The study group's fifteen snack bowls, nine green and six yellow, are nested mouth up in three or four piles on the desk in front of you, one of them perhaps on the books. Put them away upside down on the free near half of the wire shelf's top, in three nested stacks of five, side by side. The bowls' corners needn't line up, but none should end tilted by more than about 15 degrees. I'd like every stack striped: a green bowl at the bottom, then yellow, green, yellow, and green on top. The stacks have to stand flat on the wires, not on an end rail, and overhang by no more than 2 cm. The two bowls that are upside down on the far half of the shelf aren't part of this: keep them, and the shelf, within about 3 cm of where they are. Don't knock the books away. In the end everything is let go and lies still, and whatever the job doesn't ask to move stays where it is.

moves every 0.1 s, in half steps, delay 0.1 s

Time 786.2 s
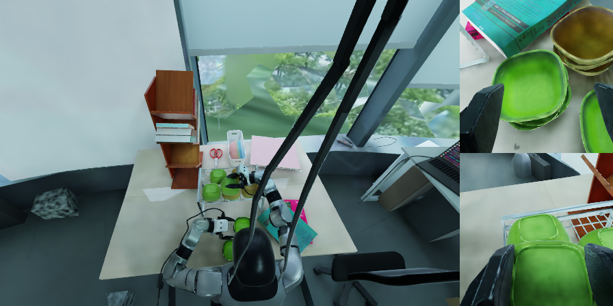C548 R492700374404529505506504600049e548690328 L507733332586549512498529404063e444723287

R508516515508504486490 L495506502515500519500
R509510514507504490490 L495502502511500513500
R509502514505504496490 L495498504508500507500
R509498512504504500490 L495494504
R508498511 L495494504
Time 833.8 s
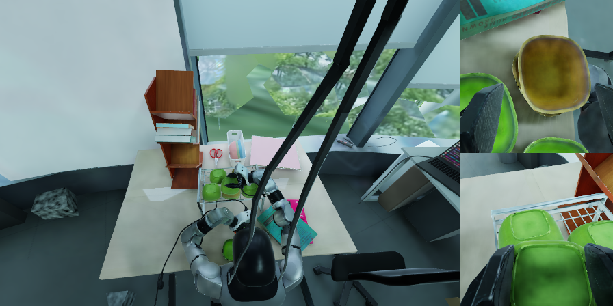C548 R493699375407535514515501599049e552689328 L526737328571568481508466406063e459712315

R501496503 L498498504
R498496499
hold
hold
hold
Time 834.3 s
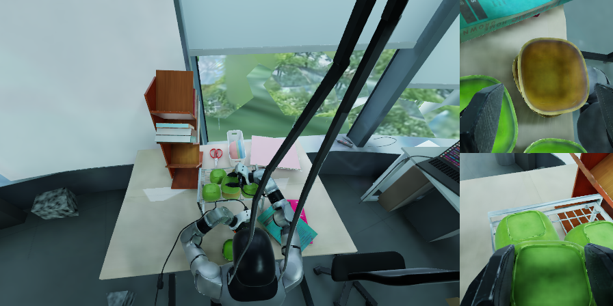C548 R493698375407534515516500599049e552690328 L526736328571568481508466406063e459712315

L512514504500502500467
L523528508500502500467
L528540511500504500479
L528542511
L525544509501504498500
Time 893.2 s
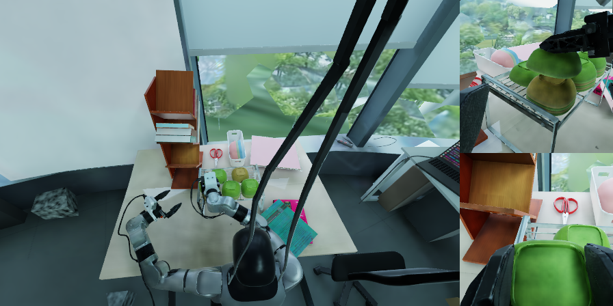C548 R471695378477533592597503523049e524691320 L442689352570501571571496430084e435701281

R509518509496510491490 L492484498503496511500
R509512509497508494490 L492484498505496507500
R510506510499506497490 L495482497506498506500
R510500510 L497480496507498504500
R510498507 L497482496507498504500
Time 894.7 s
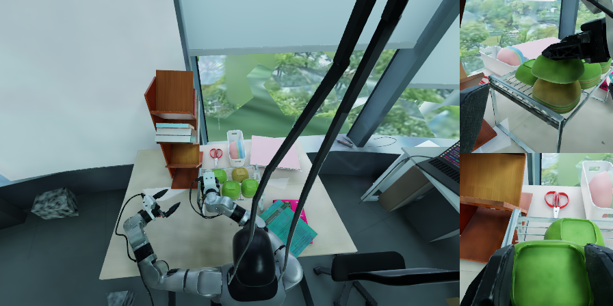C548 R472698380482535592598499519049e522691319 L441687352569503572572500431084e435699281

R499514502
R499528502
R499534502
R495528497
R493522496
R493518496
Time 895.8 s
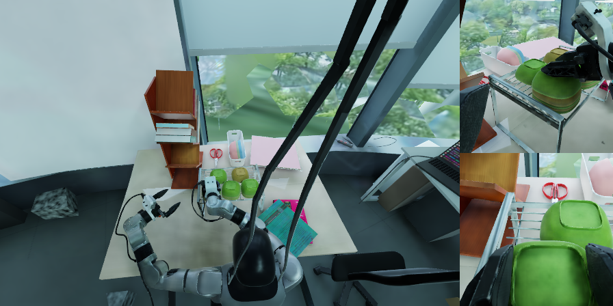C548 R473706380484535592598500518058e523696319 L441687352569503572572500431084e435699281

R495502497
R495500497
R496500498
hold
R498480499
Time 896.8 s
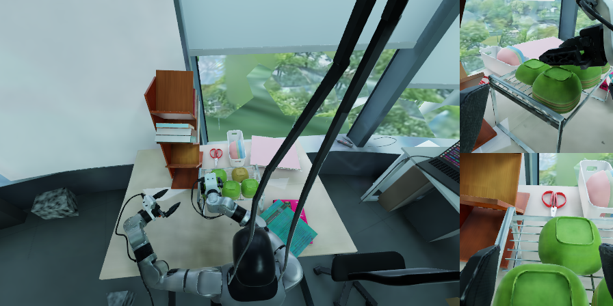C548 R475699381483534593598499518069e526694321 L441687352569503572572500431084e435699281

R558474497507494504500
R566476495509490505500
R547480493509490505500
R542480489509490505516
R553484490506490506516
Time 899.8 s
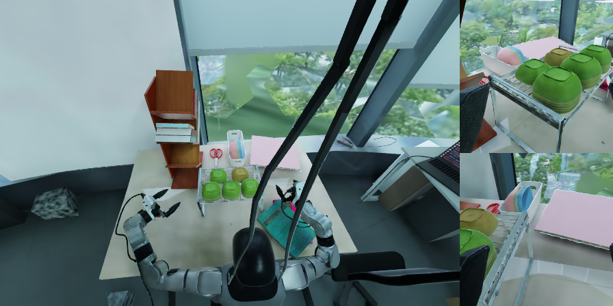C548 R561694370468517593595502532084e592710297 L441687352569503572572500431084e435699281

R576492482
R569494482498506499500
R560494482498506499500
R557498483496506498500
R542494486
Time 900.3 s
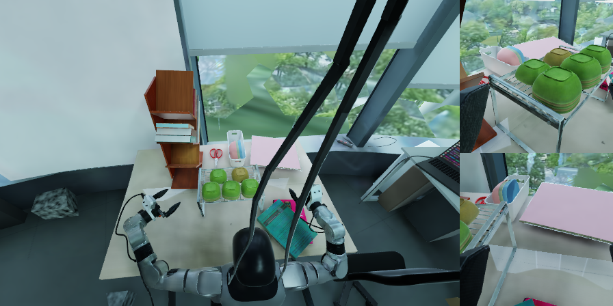C548 R576695366469520593595502531084e595708289 L441687352569503572572500431084e435699281

R536496488496504498500
R531498489
R531498489496504498500
R528498490496504498500
R527498492496506498500
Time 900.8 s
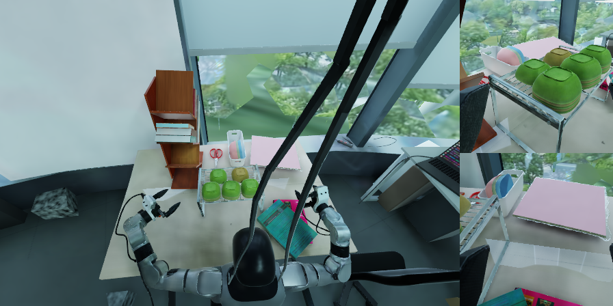C548 R581695364470523593595501530084e596707286 L441687352569503572572500431084e435699281

R522498493
R520498493495506497500
R521500491493506496500
R520500493493506496500
R514500494
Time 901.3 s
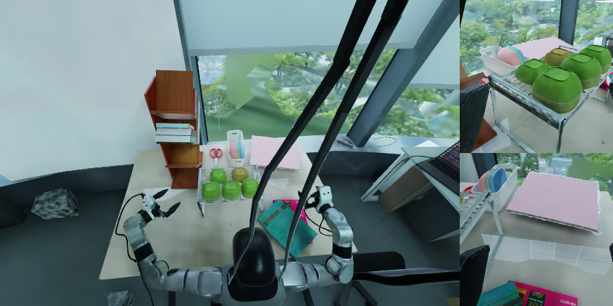C548 R584696363473526593596500528084e597705286 L441687352569503572572500431084e435699281

R511496497
R508498498
R508498498
R506498497
R506498497
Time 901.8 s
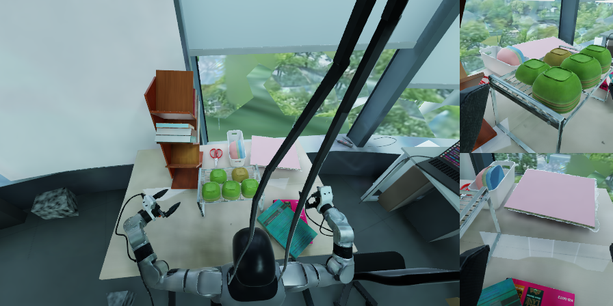C548 R585696363474528593596500527084e597704285 L441687352569503572572500431084e435699281

hold
hold
hold
hold
hold
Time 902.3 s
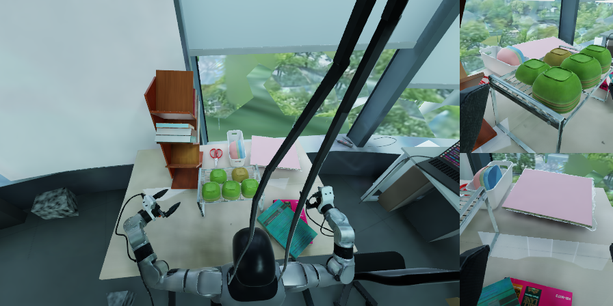C548 R585695363475528593597500526084e597704285 L441687352569503572572500431084e435699281

hold
hold
hold
hold
hold
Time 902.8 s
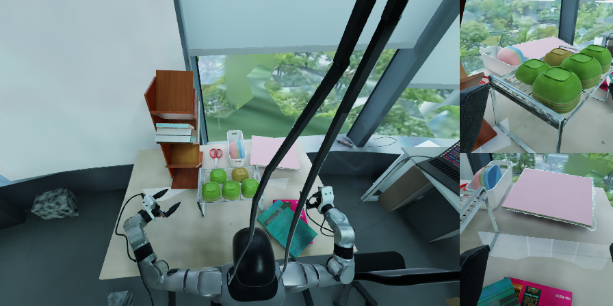C548 R585695363475528593597500526084e597704285 L441687352569503572572500431084e435699281

hold
hold
hold
hold
hold
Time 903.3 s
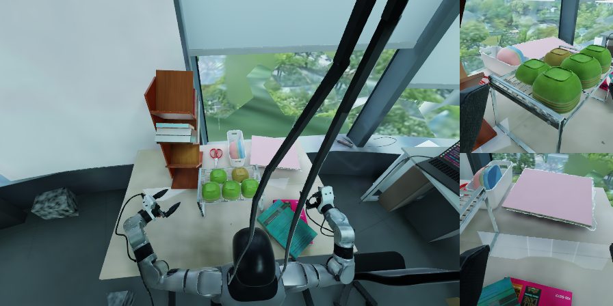C548 R585695363475528593597500526084e597704285 L441687352569503572572500431084e435699281

done
